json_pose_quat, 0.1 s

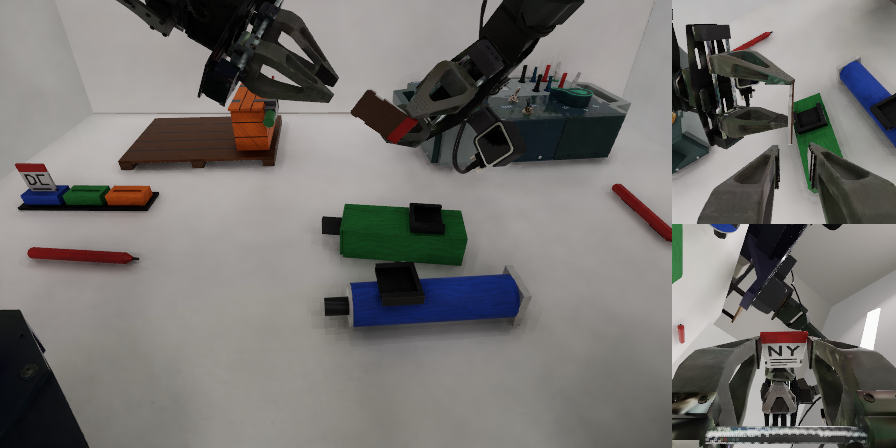R 286 -39 161, -76 65 -2, -42 -46 78, 39. L 287 43 202, -3 -86 -52, -91 24 -35, 17. Camera -111 29 324, 80 1 -60, 0 -100 -1
{"right": {"position": [0.286, -0.039, 0.161], "rotation": [0.064, 0.498, -0.513, -0.696], "gripper": 0.039}, "left": {"position": [0.287, 0.043, 0.202], "rotation": [0.277, 0.460, -0.739, 0.407], "gripper": 0.017}}

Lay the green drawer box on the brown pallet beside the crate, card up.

{"right": {"position": [0.288, -0.068, 0.161], "rotation": [0.059, 0.497, -0.519, -0.693], "gripper": 0.028}, "left": {"position": [0.284, 0.034, 0.190], "rotation": [0.271, 0.495, -0.738, 0.370], "gripper": 0.018}}
